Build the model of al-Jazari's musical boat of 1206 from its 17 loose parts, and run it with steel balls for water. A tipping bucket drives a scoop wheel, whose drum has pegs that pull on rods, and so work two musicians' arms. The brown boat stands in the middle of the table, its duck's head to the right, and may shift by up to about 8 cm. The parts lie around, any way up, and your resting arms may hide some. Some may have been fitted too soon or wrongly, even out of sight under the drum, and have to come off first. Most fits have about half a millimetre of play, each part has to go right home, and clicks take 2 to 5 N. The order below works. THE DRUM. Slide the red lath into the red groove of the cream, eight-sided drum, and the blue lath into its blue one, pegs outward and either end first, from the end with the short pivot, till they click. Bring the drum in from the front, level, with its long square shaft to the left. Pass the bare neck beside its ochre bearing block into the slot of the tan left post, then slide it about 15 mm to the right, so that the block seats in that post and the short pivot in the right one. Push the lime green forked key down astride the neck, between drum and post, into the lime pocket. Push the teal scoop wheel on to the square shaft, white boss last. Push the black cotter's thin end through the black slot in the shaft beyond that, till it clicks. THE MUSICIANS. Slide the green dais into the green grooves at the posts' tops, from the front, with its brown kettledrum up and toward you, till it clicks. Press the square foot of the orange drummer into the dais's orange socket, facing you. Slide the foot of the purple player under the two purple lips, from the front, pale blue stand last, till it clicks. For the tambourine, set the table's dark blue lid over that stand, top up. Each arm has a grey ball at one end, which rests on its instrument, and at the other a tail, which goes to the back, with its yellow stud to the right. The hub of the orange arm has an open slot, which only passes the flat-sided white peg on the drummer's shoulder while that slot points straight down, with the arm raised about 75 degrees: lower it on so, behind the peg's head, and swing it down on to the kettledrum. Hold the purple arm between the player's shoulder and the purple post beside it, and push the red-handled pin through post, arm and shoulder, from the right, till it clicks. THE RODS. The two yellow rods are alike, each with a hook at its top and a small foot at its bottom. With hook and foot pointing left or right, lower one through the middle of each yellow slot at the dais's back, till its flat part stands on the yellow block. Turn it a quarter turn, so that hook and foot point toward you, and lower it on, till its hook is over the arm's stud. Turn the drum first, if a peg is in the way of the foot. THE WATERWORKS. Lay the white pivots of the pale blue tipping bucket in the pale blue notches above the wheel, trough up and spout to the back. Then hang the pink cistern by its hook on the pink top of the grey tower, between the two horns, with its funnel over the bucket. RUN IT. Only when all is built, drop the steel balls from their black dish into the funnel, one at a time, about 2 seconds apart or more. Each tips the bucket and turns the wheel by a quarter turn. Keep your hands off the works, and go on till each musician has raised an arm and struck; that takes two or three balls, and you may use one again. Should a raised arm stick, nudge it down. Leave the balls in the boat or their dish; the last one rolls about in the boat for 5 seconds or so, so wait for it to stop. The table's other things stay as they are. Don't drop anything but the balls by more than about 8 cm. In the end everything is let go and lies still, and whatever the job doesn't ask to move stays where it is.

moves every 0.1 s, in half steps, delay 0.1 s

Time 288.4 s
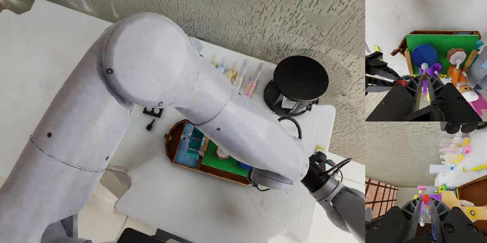C567 R564671306433499574500600501013e602607216 L547670303511592538405499530008e484561298

L500512500e496522509
L499512496
L499510498
L500512500
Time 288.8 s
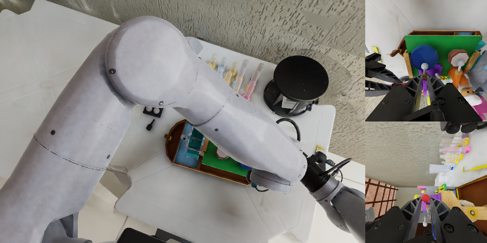C567 R564671306433499574500600501013e602607216 L547672303511592538405499530008e483564299

L500512500
L499508498
hold
hold
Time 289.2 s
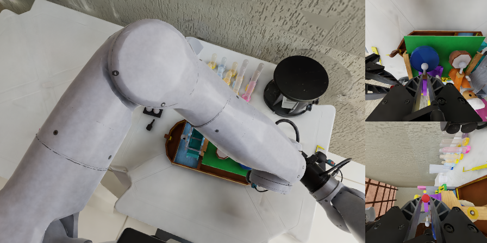C567 R564671306433499574500600501013e602607216 L547673303511592538405499530008e484565299

hold
R498498499 L500502500499502496493
R493496498 L500500500497502495493
R498498499
R504498499
R506500500
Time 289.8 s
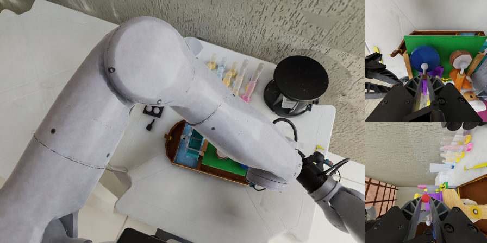C567 R562671306433499574499600501013e602607215 L547674303513592537405502530008e482565300

R506500500
R504500501
R504500501
R504500501
hold
R499500502
R497500503
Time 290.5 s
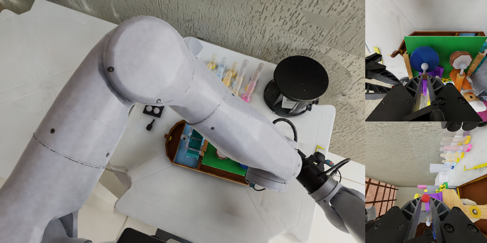C567 R562671306433499574500600501013e602607215 L547674303514592537405502531008e482565300

R492498502
R488498503
R489498505
R489498505
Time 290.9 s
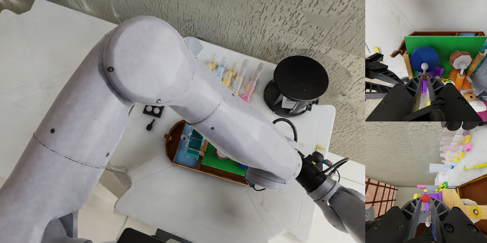C567 R561671306433500574500600500013e602607215 L547674303514592537405502531008e482565300

R491498504
R489496505
R487498505
R486498504
